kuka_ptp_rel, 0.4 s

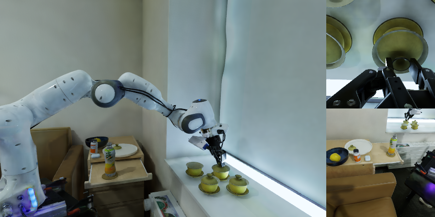R joints -34 60 -2 -63 2 145 -3, 704 -489 156, 29 -20 -94, 57 82 0, 28. Camera -204 -847 558, 77 62 -13, 62 -78 -1

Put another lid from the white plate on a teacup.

PTP_REL {A1 -0.01, A2 -0.01, A3 0.02, A4 -0.04, A5 -0.02, A6 0.06, A7 0.01}
GRIP(0.0)
